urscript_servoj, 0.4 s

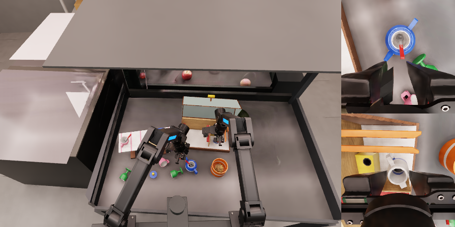R joints 0 165 116 -39 -1 -83, 489 -252 108, 4 0 -100, -99 11 -4, 43. L joints -32 157 106 -35 16 -101, 369 -45 126, -13 -28 -95, -93 36 3, 30. Camera -84 30 1219, 57 0 -82, -3 -100 -2
servoj([-0.0084, 2.8739, 2.0261, -0.6737, -0.0186, -1.4544]) # right
rq_move(123) # right
servoj([-0.5640, 2.7438, 1.8422, -0.6145, 0.2853, -1.7561]) # left
rq_move(163) # left

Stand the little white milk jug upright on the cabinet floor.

servoj([-0.0039, 2.9034, 2.0789, -0.7373, -0.0085, -1.4697]) # right
rq_move(171) # right
servoj([-0.5654, 2.7575, 1.8512, -0.6407, 0.2846, -1.7585]) # left
rq_move(164) # left
